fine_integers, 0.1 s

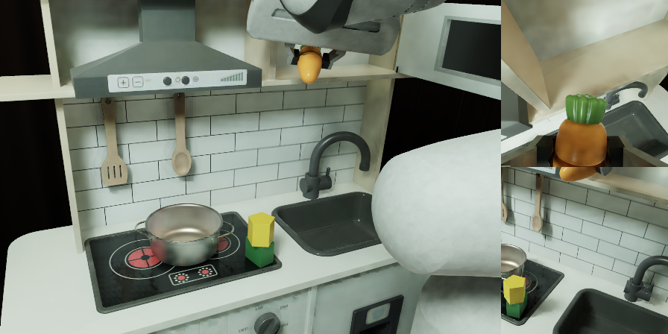R 346 -7 305, 56 -15 -81, -39 -92 -10, 37. Camera -196 347 397, 83 -40 -39, -42 -91 4
34587,-715,30545,28977,-6294,9461,3655

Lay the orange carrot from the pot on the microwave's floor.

34587,-5686,30777,26027,-7889,11402,3385
